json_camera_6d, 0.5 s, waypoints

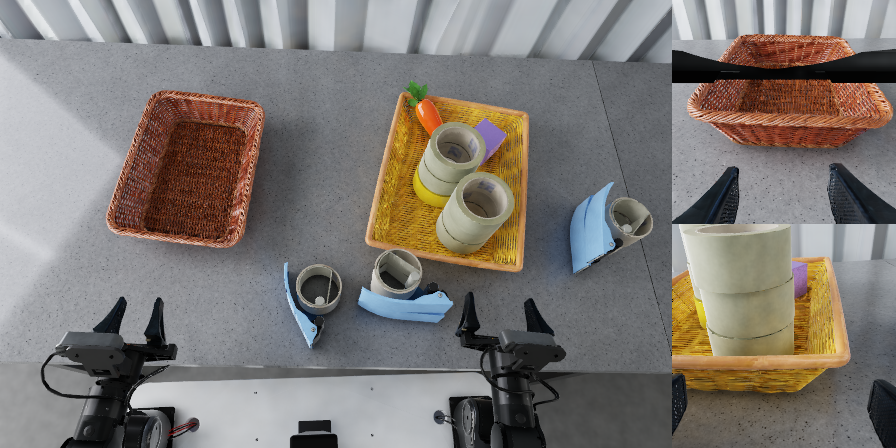R 279 135 796, 6 -83 55, 99 12 8, 100. L -314 133 748, 2 -81 59, 100 5 3, 52. Camera 868, 4 -40 -92
{"right": {"position": [0.279, 0.135, 0.796], "rotation": [0.135, -0.537, -0.833, 0.989, 0.122, 0.082], "gripper": 0.100}, "left": {"position": [-0.314, 0.133, 0.748], "rotation": [0.057, -0.591, -0.805, 0.998, 0.053, 0.032], "gripper": 0.052}}

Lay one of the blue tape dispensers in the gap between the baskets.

{"right": {"position": [0.279, 0.135, 0.796], "rotation": [0.135, -0.537, -0.833, 0.989, 0.122, 0.082], "gripper": 0.100}, "left": {"position": [-0.302, 0.086, 0.719], "rotation": [0.090, -0.844, -0.529, 0.995, 0.102, 0.007], "gripper": 0.031}}
